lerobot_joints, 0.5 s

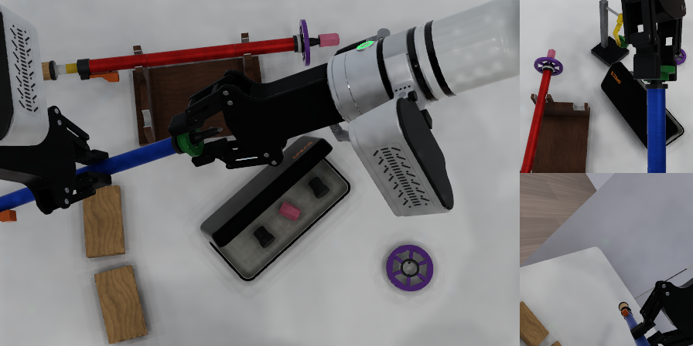R joints 44 104 -90 -69 -89 -78 55, 368 41 250, 1 87 -49, 59 39 71, 30. L joints -45 -82 101 73 93 88 242, 369 137 203, 0 -50 -87, -100 0 0, 15. Camera 152 22 924, 25 -4 -97, -16 -99 0
{"right_j1.pos": 43.8, "right_j2.pos": 103.6, "right_j3.pos": -89.9, "right_j4.pos": -68.6, "right_j5.pos": -89.4, "right_j6.pos": -78.4, "right_j7.pos": 55.2, "right_grip.pos": 49, "left_j1.pos": -44.5, "left_j2.pos": -82.1, "left_j3.pos": 100.6, "left_j4.pos": 72.8, "left_j5.pos": 93.0, "left_j6.pos": 87.5, "left_j7.pos": 242.3, "left_grip.pos": 24}

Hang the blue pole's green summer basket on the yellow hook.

{"right_j1.pos": 44.0, "right_j2.pos": 103.4, "right_j3.pos": -89.3, "right_j4.pos": -67.9, "right_j5.pos": -89.2, "right_j6.pos": -78.9, "right_j7.pos": -7.0, "right_grip.pos": 33, "left_j1.pos": -44.5, "left_j2.pos": -82.1, "left_j3.pos": 100.6, "left_j4.pos": 72.9, "left_j5.pos": 93.0, "left_j6.pos": 87.5, "left_j7.pos": 242.3, "left_grip.pos": 0}
